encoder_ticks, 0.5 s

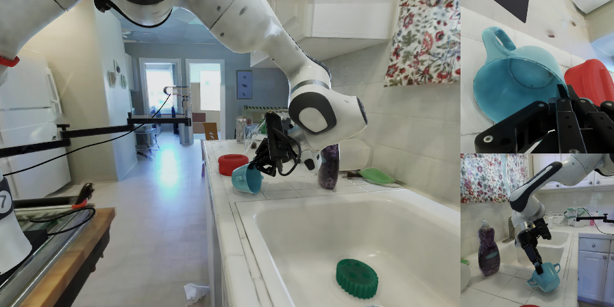R joints 5 52 3 -79 43 91 -18, 557 256 281, -55 64 -53, 12 70 71, 4. Camera 364 -405 498, 18 95 -25, 98 -19 -1
2105,2641,2077,1151,2533,3086,1840,4

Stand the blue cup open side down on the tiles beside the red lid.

2093,2658,2089,1171,2547,3088,1849,0
